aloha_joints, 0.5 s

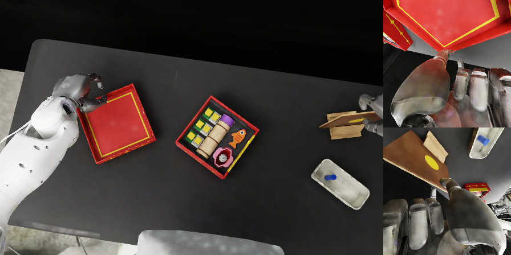R joints 81 -60 1 66 -116 -1 28, 537 -364 174, 11 4 -99, -95 -29 -12, 23, tips -48 -79 195, -45 -109 195, -26 -77 96, -8 -80 90, 10 -87 79. L joints 34 -60 46 81 -97 1 -16, 494 358 78, 21 -31 -93, 83 56 0, 22, tips -46 80 192, -44 110 193, -25 79 99, -6 81 93, 14 87 84. Camera 257 46 1030, 19 3 -98, 18 -98 0
[0.596, -1.047, 0.803, 1.417, -1.698, 0.009, -0.273, 0.23, -0.046, 0.080, 0.192, -0.044, 0.110, 0.193, -0.025, 0.079, 0.099, -0.006, 0.081, 0.093, 0.014, 0.087, 0.084, 1.419, -1.041, 0.010, 1.153, -2.029, -0.024, 0.485, 0.24, -0.048, -0.079, 0.195, -0.045, -0.109, 0.195, -0.026, -0.077, 0.096, -0.008, -0.080, 0.090, 0.010, -0.087, 0.079]

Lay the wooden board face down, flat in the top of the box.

[0.596, -1.047, 0.803, 1.417, -1.698, 0.009, -0.273, 0.25, -0.046, 0.080, 0.192, -0.044, 0.109, 0.192, -0.025, 0.079, 0.099, -0.006, 0.081, 0.093, 0.014, 0.087, 0.084, 1.434, -0.993, -0.079, 1.090, -1.990, -0.085, 0.474, 0.00, -0.043, -0.087, 0.190, -0.041, -0.099, 0.191, -0.026, -0.077, 0.096, -0.008, -0.080, 0.090, 0.010, -0.087, 0.079]
